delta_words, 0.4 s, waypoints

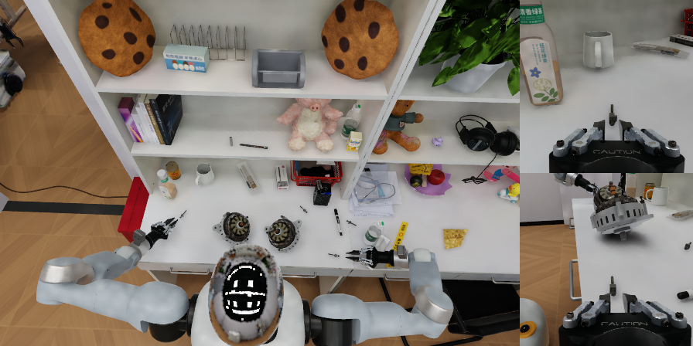R 402 1335 478, -88 42 21, 23 0 97, 18. L -390 1336 648, 46 42 78, 86 0 -51, 19. Camera 1368, 1 82 57, 100 -1 0

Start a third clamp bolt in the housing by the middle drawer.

R left 2 down 7 near 1 tipaway 0 open 1 L right 2 down 6 away 1 tipaway 0
